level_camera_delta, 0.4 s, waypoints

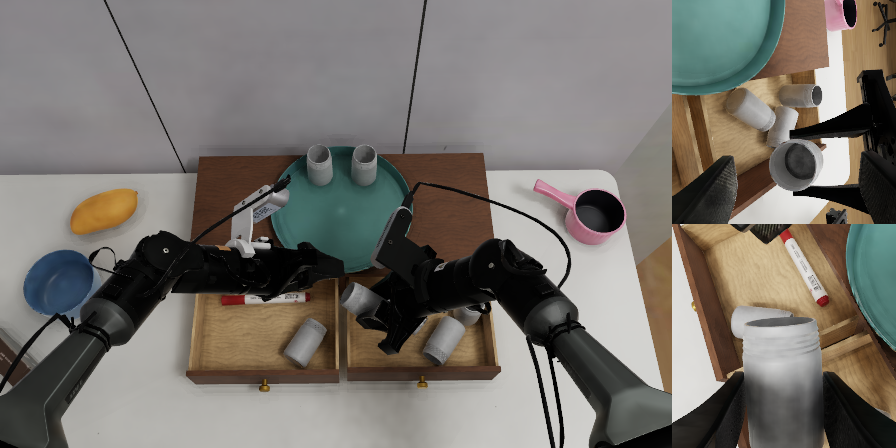R 36 808 261, -63 77 7, 38 23 90, 41. L -35 759 291, 79 59 18, 61 -79 -7, 65. Camera 969, -1 90 43, 100 2 0

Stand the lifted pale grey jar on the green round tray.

R502491502502501502485 L506498480486509490501
